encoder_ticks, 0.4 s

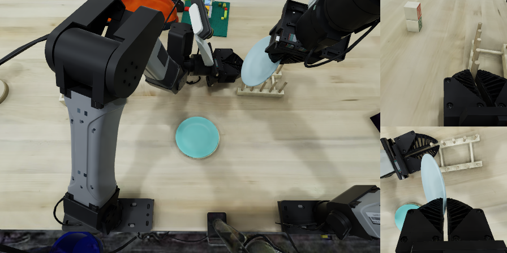R joints 29 83 82 -69 8 41, 297 -114 204, 37 4 -93, -21 -97 -13, 4. L joints -23 132 60 49 56 18, 398 -87 41, 16 -96 -21, -99 -17 3, 7. Camera 22 57 530, 36 1 -93, 1 -100 -1
2379,2990,2986,1261,2144,2518,4,1789,3545,2732,2603,2686,2256,7

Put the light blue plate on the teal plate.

2407,2881,2773,1428,1950,2596,0,1791,3543,2735,2594,2688,2263,32
